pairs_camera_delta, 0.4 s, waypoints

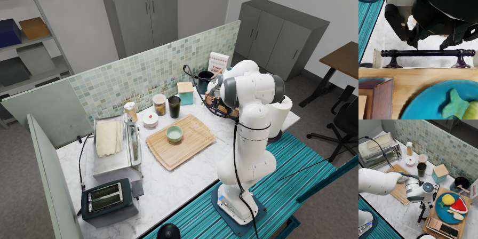R 297 -27 1369, 1 66 75, -77 -47 43, 78. Camera 1100, 0 -65 -76

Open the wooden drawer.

position x=-2 y=-15 z=-37 rotation rx=-0.1 ry=-1.1 rz=+0.4 grip=-1
